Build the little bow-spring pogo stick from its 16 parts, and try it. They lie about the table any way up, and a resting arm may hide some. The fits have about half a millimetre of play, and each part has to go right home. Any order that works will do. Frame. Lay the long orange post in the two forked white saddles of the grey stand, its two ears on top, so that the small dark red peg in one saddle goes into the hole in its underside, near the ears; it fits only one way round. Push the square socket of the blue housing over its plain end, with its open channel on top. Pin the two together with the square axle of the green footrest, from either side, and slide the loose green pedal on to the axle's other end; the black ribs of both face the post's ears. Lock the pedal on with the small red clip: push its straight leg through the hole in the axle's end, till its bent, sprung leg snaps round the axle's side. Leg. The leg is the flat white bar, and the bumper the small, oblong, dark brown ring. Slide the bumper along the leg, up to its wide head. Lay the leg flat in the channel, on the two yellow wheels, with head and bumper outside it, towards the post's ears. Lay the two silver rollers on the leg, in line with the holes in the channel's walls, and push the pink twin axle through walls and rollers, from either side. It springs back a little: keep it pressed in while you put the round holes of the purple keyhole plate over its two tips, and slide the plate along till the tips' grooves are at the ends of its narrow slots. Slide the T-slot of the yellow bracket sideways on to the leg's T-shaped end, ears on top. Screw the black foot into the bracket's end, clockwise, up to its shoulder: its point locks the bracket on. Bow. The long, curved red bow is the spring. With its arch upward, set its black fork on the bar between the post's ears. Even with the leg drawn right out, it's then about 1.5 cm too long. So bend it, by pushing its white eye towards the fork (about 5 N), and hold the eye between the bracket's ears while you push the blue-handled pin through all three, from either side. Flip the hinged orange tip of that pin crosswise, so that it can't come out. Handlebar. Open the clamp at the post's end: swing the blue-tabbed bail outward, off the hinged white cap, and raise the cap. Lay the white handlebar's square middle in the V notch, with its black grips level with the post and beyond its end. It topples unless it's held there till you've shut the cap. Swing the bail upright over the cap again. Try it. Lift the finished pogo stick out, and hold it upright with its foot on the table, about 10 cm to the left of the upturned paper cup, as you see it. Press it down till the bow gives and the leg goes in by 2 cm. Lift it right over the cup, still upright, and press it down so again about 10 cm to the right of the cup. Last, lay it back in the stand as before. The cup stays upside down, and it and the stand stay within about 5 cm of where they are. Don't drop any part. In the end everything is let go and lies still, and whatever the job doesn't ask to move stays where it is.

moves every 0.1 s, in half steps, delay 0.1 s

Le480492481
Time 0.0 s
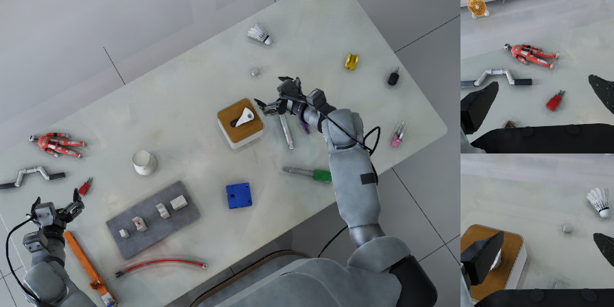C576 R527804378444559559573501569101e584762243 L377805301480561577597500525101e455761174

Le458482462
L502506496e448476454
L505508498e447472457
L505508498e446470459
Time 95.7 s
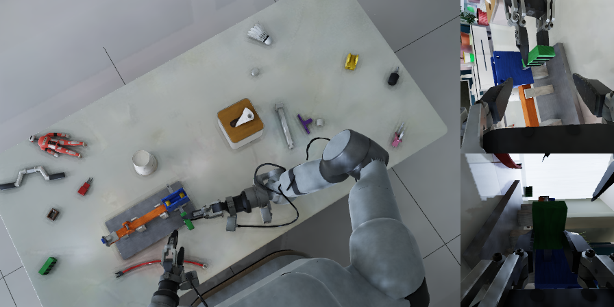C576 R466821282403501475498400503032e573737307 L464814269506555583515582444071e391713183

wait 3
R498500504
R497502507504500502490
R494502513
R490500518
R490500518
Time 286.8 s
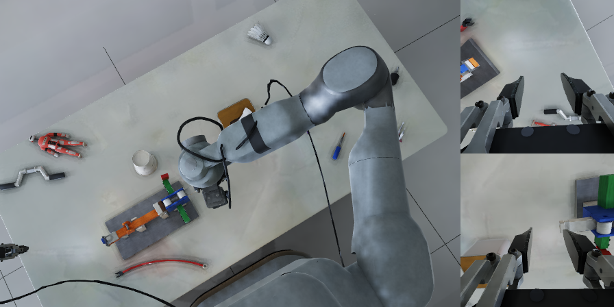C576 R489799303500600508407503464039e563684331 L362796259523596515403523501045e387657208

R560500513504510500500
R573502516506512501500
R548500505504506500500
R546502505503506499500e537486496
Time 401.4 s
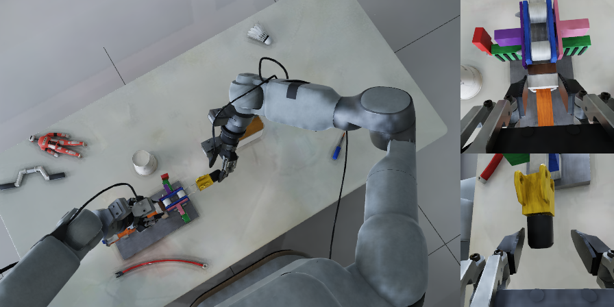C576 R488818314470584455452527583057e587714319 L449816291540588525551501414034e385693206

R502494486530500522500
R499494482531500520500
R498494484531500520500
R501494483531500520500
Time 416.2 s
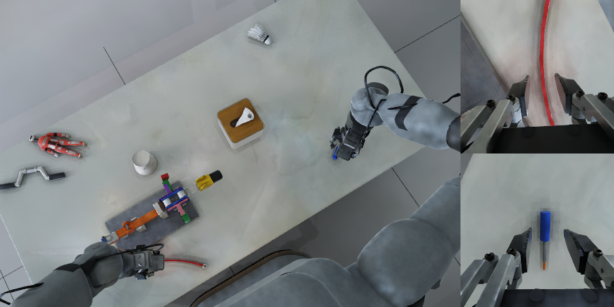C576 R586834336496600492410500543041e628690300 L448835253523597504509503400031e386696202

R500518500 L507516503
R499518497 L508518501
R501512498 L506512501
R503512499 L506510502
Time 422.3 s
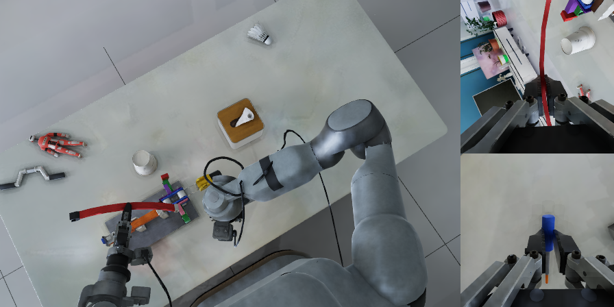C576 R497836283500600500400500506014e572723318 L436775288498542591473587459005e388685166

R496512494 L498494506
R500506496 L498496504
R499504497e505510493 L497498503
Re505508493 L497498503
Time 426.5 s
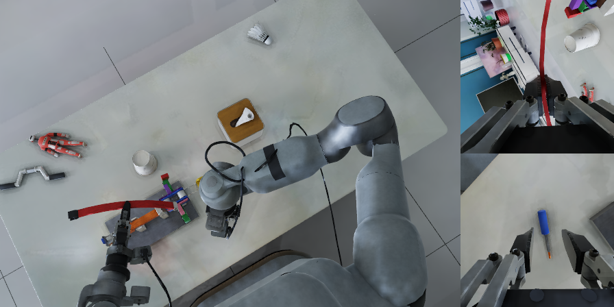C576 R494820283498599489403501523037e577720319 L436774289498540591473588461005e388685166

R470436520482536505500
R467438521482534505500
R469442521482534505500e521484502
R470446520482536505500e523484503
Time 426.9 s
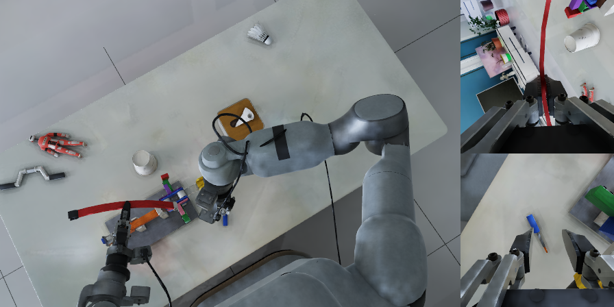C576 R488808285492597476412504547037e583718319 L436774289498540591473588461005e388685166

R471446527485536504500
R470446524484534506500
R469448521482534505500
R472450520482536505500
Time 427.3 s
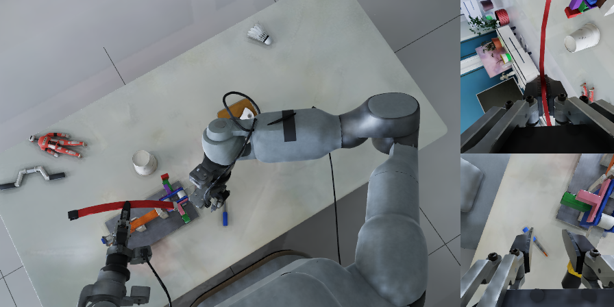C576 R483797288482593466426510566037e587716318 L436774289498540591473588461005e388685166

R469450521482536505500
R472452519482534505500e520484500
R471454518482534505500e514428528
R475458522486534503500
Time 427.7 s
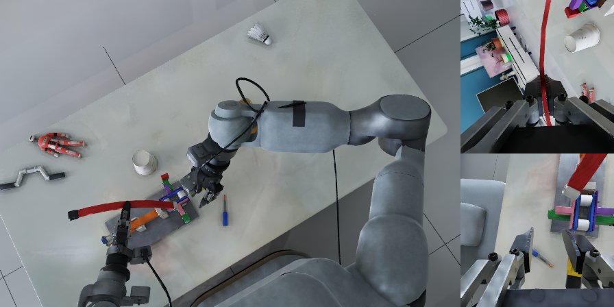C576 R476787290468585459445519581037e591712318 L436774289498540591473588461005e388685166

R481464524487532501500
R478462516484532502500
R474466515484534502500e510450511
R473468512484532502500e510462507
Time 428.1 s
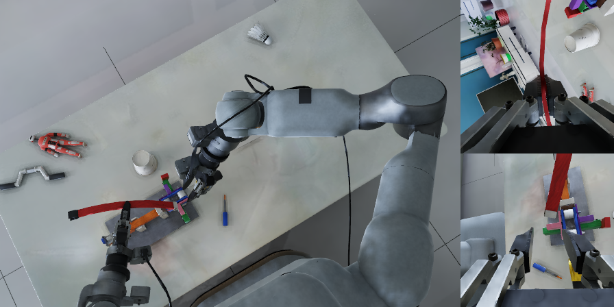C576 R470778294457580458467529590037e592701322 L436774289498540591473588461005e388685166

R480490502490520502500
R483508495497510501500
R485512489496506500500e485488509
R484506491e482476512
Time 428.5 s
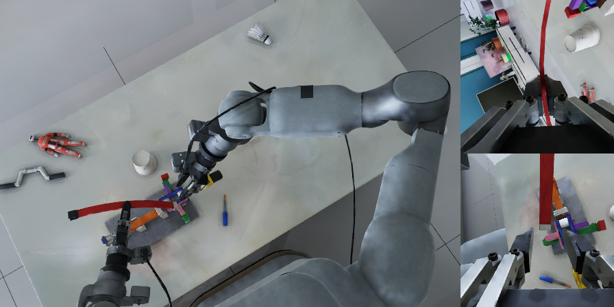C576 R466778293451576458476535591037e592698323 L436774289498540591473588461005e388685166

R489510500500502500500
R489508495500504500500
R489508495497504501500e485482509
R489508491497504501500e482472512
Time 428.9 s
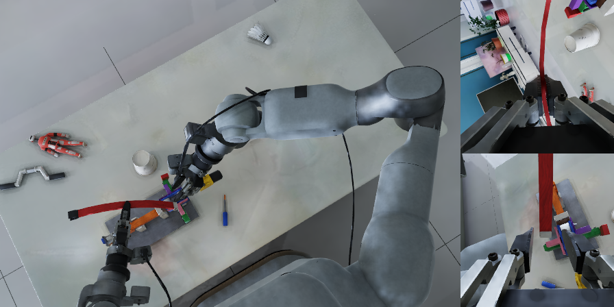C576 R463779292450576458478536591037e589695325 L436774289498540591473588461005e388685166

R495508502
hold
hold
hold
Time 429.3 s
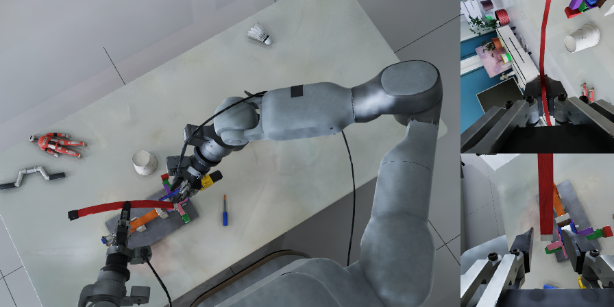C576 R463780292450576459479536591037e586693326 L436774289498540591473588461005e388685166

R488514493501498503500
R480526487
R483532484500496500500e463494510
R487526490e465484511
R492520499
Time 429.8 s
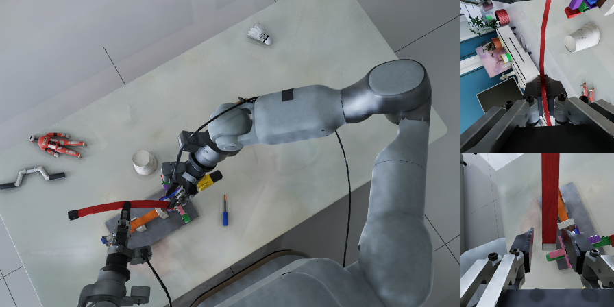C576 R459785289450575458477535591037e582693327 L436774289498540591473588461005e388685166

R492516499
R492514494
R494514493e478484506
R494514493e477478508
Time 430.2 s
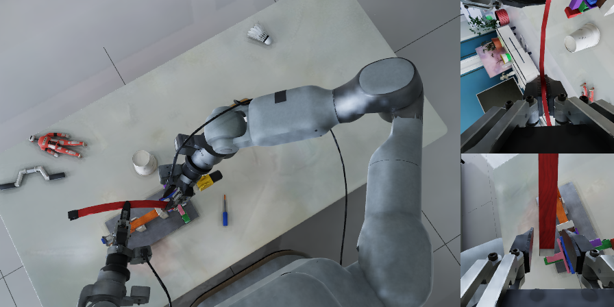C576 R457787288449575458477536591037e578692328 L436774289498540591473588461005e388685166

R496514498
R496512498
R498506499502500501463
R500504500502500501463e495492502
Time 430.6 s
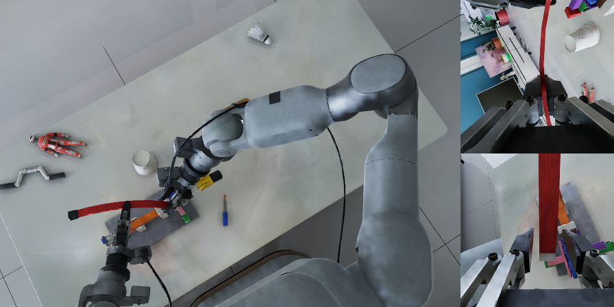C576 R456789288450576459477534591025e575691329 L436774289498540591473588461005e388685166

R501502498500500500475e495492502
R502502501500500500482
R502502501500500500482
R502502501500500500482
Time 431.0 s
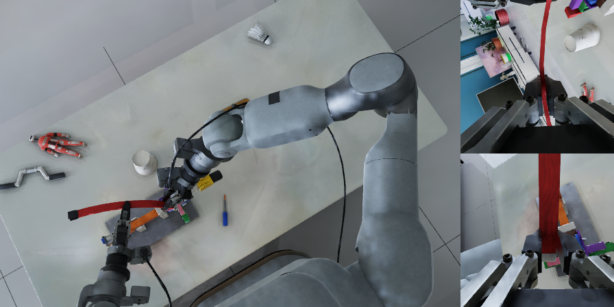C576 R456789287449576458477534591019e575690329 L436774289498540591473588461005e388685166

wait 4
L500500500502500501527
L500500500502500501527
L500504500500500500521
L503506499498500499506
L503504499
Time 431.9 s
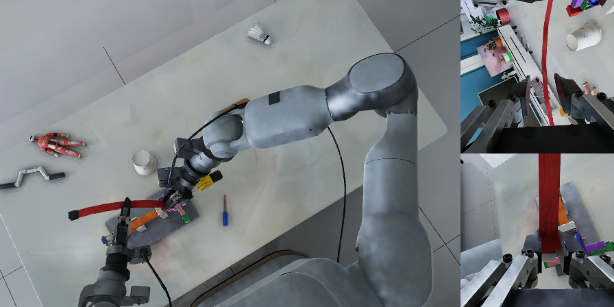C576 R456789287449576459477534591019e575690329 L436774289497540592473588461030e388685166

hold
hold
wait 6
L499488471
L500476445
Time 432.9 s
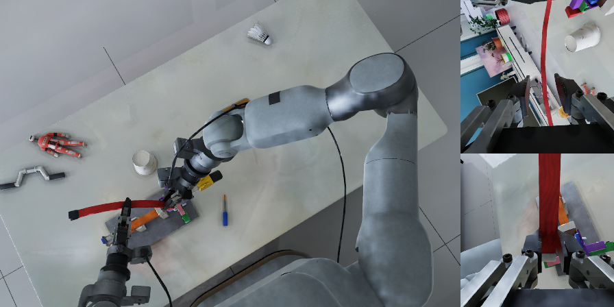C576 R456790287449576459477534591019e575689329 L436773288498540592472588461030e389684164

L498480449
R519500512509494493490e489466506 L500486465
R538502527519488486490e485444509 L499488471
R543500536522484485490 L492500464504512506540
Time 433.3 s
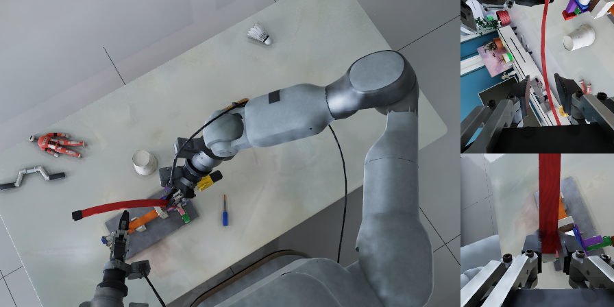C576 R460790290455581462475530592019e574685330 L436770279498540592473588461030e393679155

R545502532522484485490 L485508459506526511540
R545504532522486484490 L467530466504530517529
R544502530522486484490e469430502 L464534482507530518511
R543504532522484485490e459422500 L463532495510530517500
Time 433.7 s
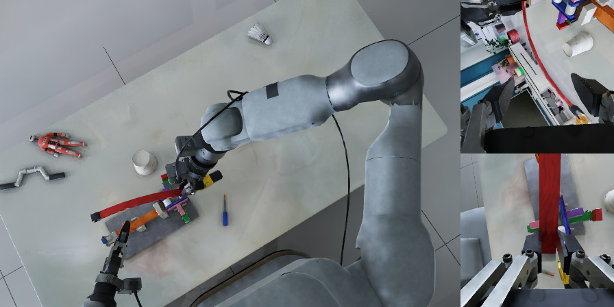C576 R469791297468590471468519593019e571675330 L435773273516535592457587474069e395676151

R545506537524484484490 L465536496508532517500
R547510538525484482490 L464536498507532518500
R545512532523484482490 L463538499507532518500
R535522526522484484490e435446489 L466536503509532519500
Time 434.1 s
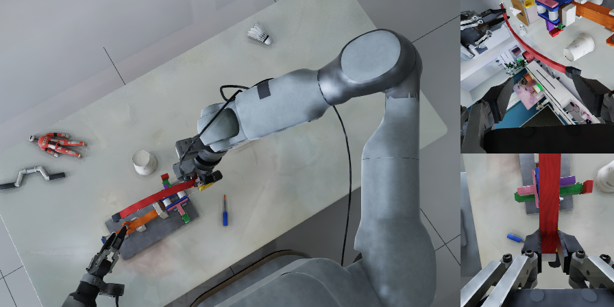C576 R478793305482597484459507591019e563664330 L432780271535532588444582492070e392679156

R524530519520486485490e419450487 L465538505509532519500
R512536512516488487490 L468538504508532517500
R499540506512492492490 L466538503508532517500
R498526499506496496490e446490490 L466538503507532518500
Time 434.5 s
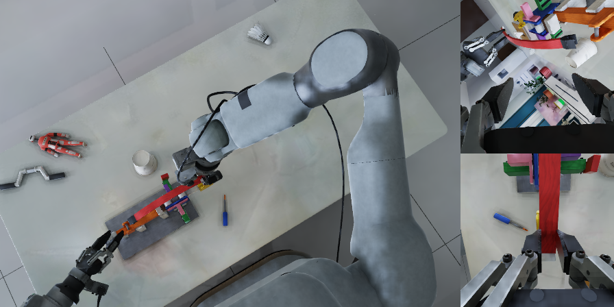C576 R480800307491599495452500588019e551658328 L428787271553532579435575513070e389684165

R503510499e456474485 L465538505507532518500e490536544
R502500510 L466536507508532517500e491538546
R502500505 L466538507508532517500
L469538506508530517500
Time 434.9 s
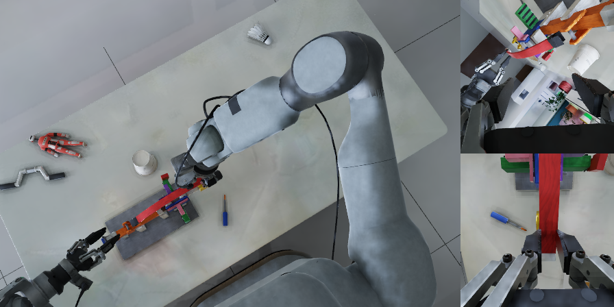C576 R480801307491600495451500587019e545656326 L423795270568534565433566534070e387691175

Re476480490 L471530507507524514500
Re472476488 L476524505506518511500
R502498505 L483512504504510506500
R503500503 L486510503502508505500
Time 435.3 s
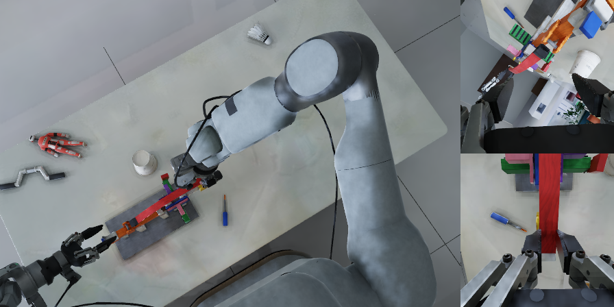C576 R480801307491600495451500587019e543654325 L420800271574537557435560546070e386695184

L488512502504510506500
L488514503504512506500
L488516502502512505500
Re489490495 L487514501501512507500
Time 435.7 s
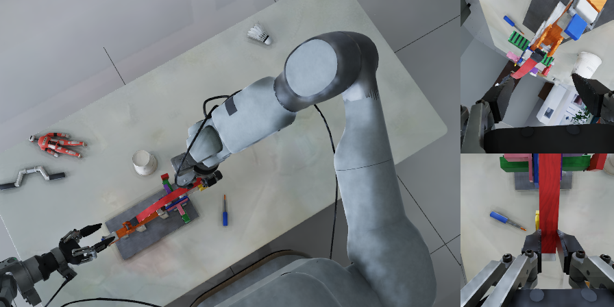C576 R480801307491600495451500587019e542654325 L418802271577538551437557553070e386697188

Re489490495 L489512500502510505500
L491506501
L494504498
L497504497
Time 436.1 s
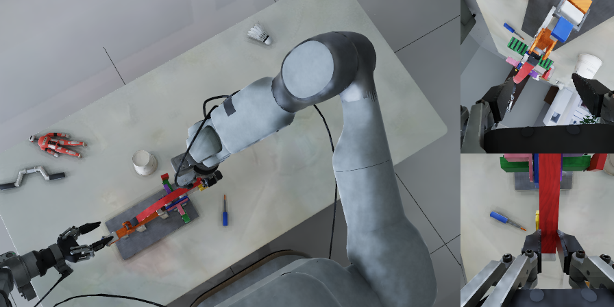C576 R480801307491600495451500587019e541653324 L417803272578539548438555556070e386699191

L497502497
L499502497
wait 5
R498500499
R496498498
R496498498
R494498498
R493500497
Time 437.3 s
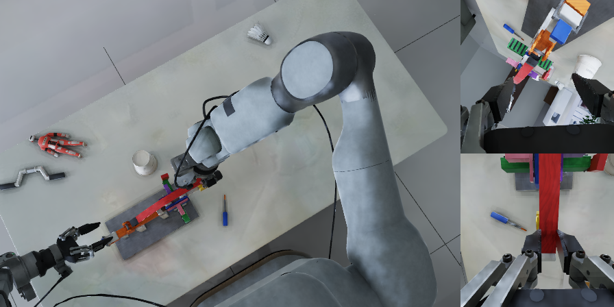C576 R480801307492600495451500587019e540653324 L417804271578539548438555556070e386699191

R491502496
R489502500
R488502502
R492500499
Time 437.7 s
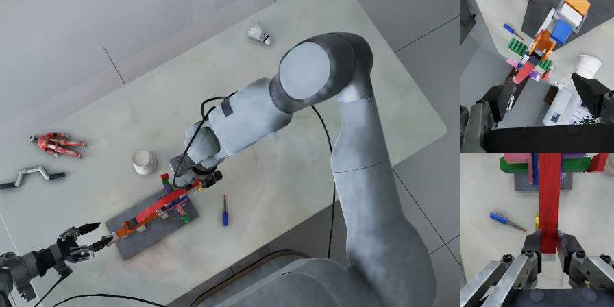C576 R479802307492600496451500587019e540653324 L417804271578539548438555556070e386699191

R495500491
R497500488
R497500486
R492500492
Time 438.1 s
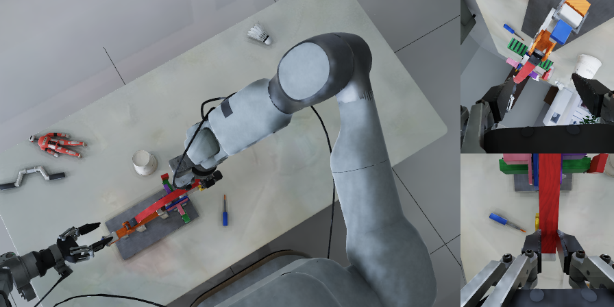C576 R479802306492600496451500587019e539653324 L417804271578539548438555556070e386699191

R490500498
R488502497
R485504494
R484506491
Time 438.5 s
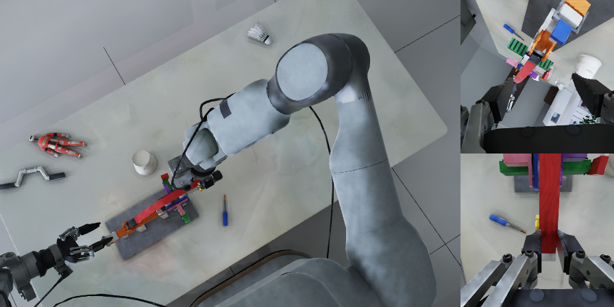C576 R479803306492600496451500587019e538654324 L417804271578539548438555556070e386699191

R483504493
R485504494
R485504494
R485506494
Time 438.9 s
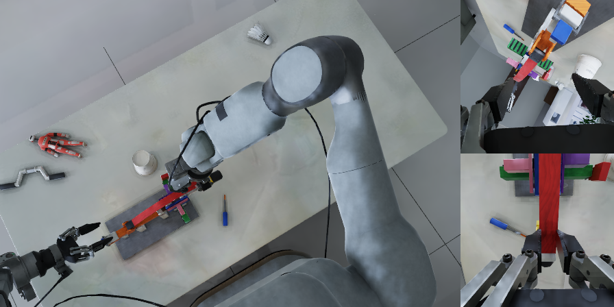C576 R477804305492600496451500587019e537656324 L417804271578539548438555556070e386699191

R485506494
R489502495
R493498497
R494498498
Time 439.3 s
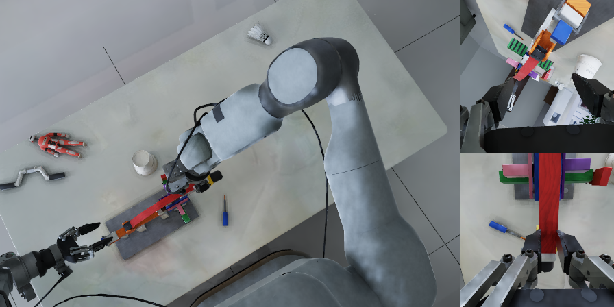C576 R475805304492600496451500587019e536657324 L417804271578539548438555556070e386699191

R494498498
R494498498
R494498498
R496500498
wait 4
R498498499498500504490 L519490480498498504500
R496498498498500506490 L541480461497496507500
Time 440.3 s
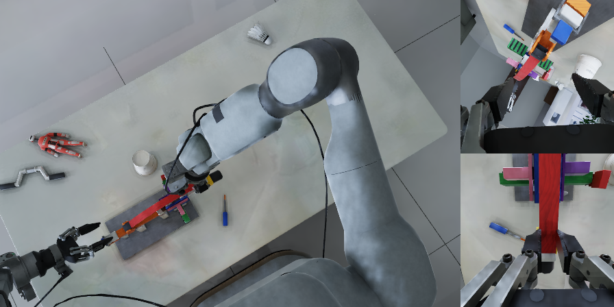C576 R475805304491599495451500587019e536657324 L418804270577541548436554555070e386697188

R496500498496500505490 L549472458497498503500
R496500500496500505490 L565482480495496507500
R497500501497500507490 L573496497491492516500
R500500500497500507490 L583492499490494513500
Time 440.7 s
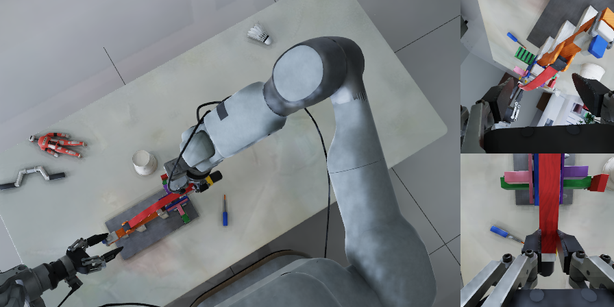C576 R474804303487599492451500587019e539657325 L428803264570551549429551549070e386690178

R500500500497500507490 L584492503490494513500
R500500500498500506490 L581498504491492516500
R500500500496500505490e525512508 L579498504492492514500
R500500500495500507490e528514510 L579500504489492515500
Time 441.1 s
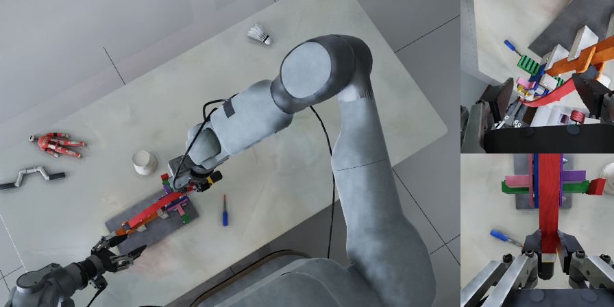C576 R474804304483598490451500587019e542658326 L442805265560563549420545540070e386686173

R496500498495500507490 L580502506488492517500
R496498498498500506490 L579500508492494514500
R496498498498500506490 L582502507490494513469
R496498498497500507490 L581508504487492516469
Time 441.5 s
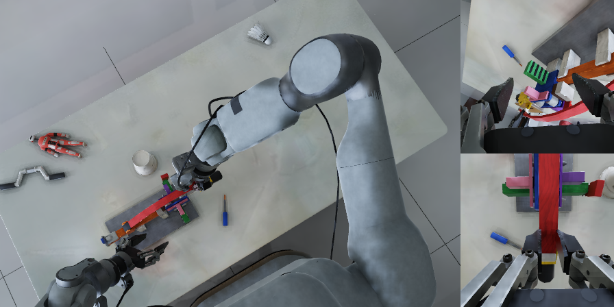C576 R473804303479597488451501587019e546660328 L454808266546575547411536529061e386689176

R496498498497500507490e525512507 L582504507490496513478e499542543
R498500499497500507490e525514507 L579506508492496514493e501554553
R496498498495500507490 L578510512489492515500
R494496498495500507490 L579508508490494513500
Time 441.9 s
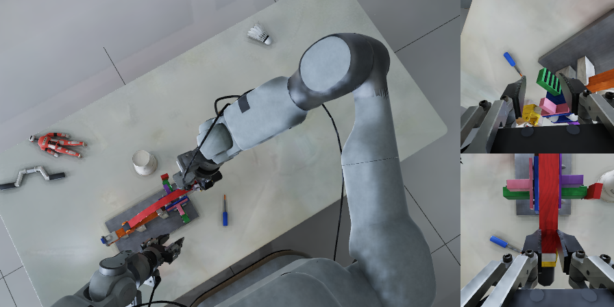C576 R473804303474595485451501587019e550662329 L468811268533584543406527520039e387698188

R494498498497500507490 L576510511491494516500
R496498498497500507490 L576514511488492517500
R496498498498500506490 L577510514490494513500
R498500499498500506490 L572516516492494514500
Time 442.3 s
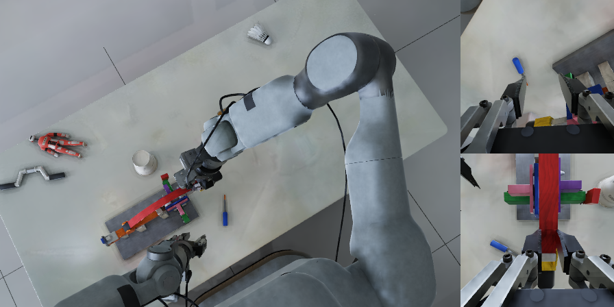C576 R472803303470594483451501587019e553663329 L482814269520591537402516513039e393712208

R498500499497500507490 L565524515491492516500
R498500499495500507490 L564522514490492513500
L541514511494496508500
L525516513498498506500
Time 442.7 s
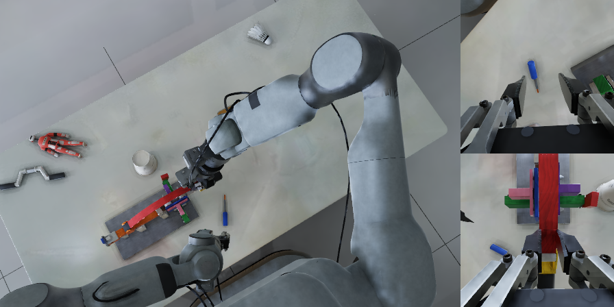C576 R472803302467592481451501587019e555664329 L493819272509594532401507507039e403725223

L515524511498496506500
L514524513498496504500
L511520509497498503500
L508516508
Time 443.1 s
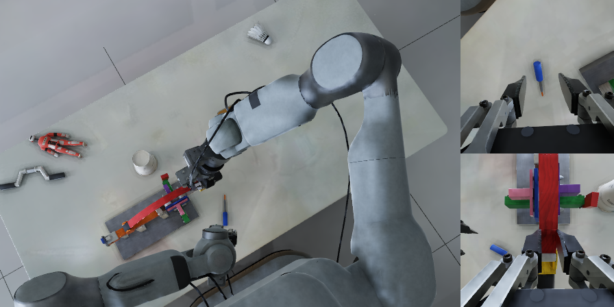C576 R472803302467592480451501587019e555664330 L496823273505595530400504505039e408729227

L508512508499498502500
L506510507
L508510506499500502500e514500523
L508512508498498504500e514498528
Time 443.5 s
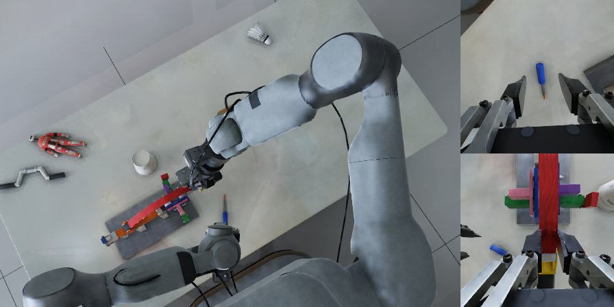C576 R472803302467592480451501587019e555664330 L498826274504596529400503504039e411730230

L504508506
L500502504
hold
hold
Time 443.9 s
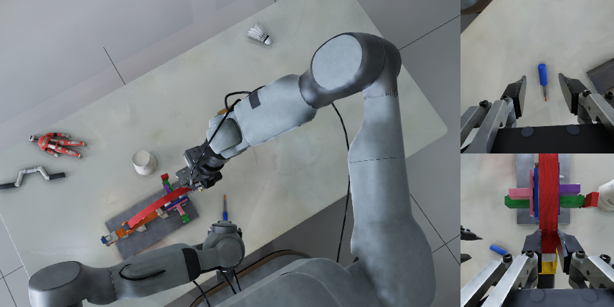C576 R472803302467592480451501587019e555664330 L498827275503596529400502504039e413731233

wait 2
R500502500 L497522512491496501500
R502504501499500502490 L497542518485494500500
R502504501 L494542530487492501500
R503504499 L495530517491494501500
R500506500498500504490 L497524512
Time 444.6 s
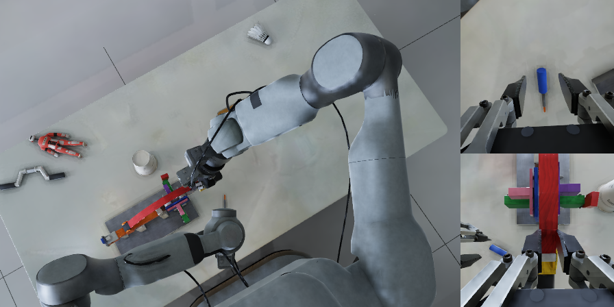C576 R472804303466592480451501587019e556665330 L498834278502598520400502499039e416732236

R500508500 L500524504
R503508499 L501518503
R501504498499500502490 L501516498
R500504500498500504490 L503516499
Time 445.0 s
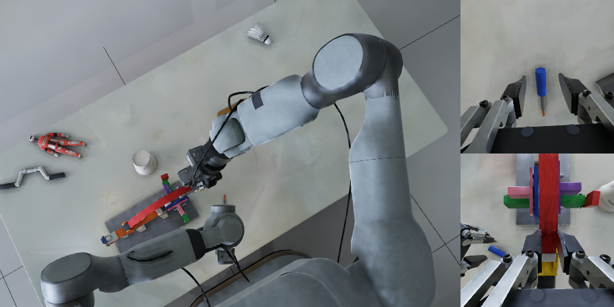C576 R472805303464591480451500587019e556666330 L498838279502598520400502499039e418733236

R501506498 L503518499
R501506498 L503514499
R500506500497500503490 L499508497
R500508500 L502502496
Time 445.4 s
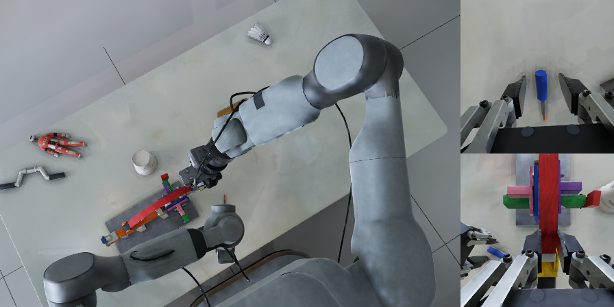C576 R472805303462590478451500587019e557667330 L498840279502598519400502499039e418733236

R502510501497500503490
R500508500498500506490
R501506498 L502502496498500499462
L502502496498500499462
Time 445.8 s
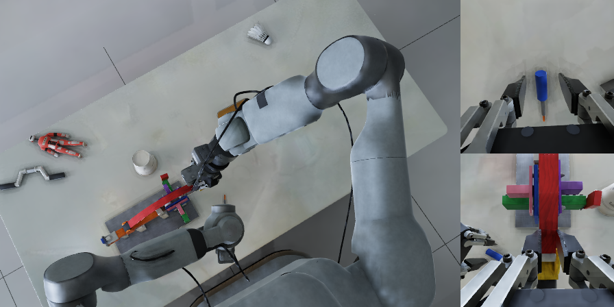C576 R472807303460589477451500587019e558669330 L498840279502598519400502499028e418734236

L500500500500500500473
L502500501500500500488
L502500501500500500488
L502500501500500500488
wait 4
L502456496502494496490
L502412494504490491490
